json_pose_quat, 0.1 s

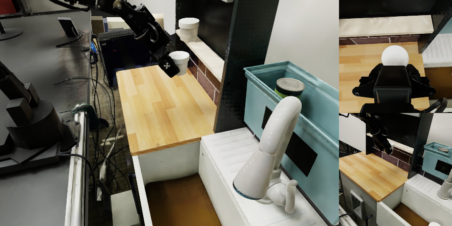R 312 -8 137, 56 -1 -83, -5 -100 -1, 37. Camera 198 -449 360, 19 77 -61, 96 -26 -4
{"arm": {"position": [0.312, -0.008, 0.137], "rotation": [0.000, 0.956, -0.025, 0.294], "gripper": 0.037}}

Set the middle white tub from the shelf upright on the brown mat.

{"arm": {"position": [0.306, -0.069, 0.116], "rotation": [0.028, 0.948, -0.111, 0.298], "gripper": 0.000}}
